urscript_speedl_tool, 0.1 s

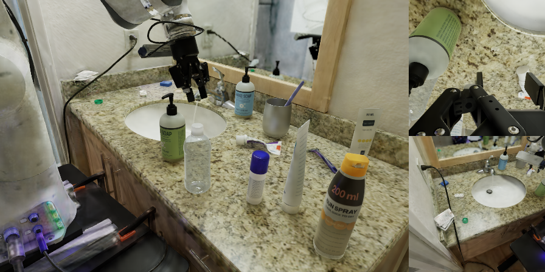R -18 256 753, 27 91 -32, 61 10 79, 54. Camera 400, 0 45 89, 100 -1 0

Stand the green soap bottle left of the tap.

speedl(in_tool([-0.011, -0.126, -0.081, 0.18, -0.40, 0.47]), a=5)
rq_move(99)
